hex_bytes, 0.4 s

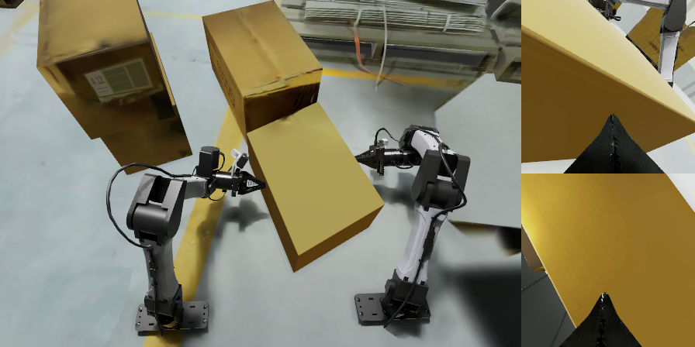R 298 811 590, -96 24 15, 13 85 -51, 0. L -13 811 490, 99 11 -9, 0 -64 -77, 0. Camera 940, -2 83 55, 100 2 0

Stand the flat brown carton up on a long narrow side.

7FD7FD80C8077EC803FF57F87FE8008057F1800FFF
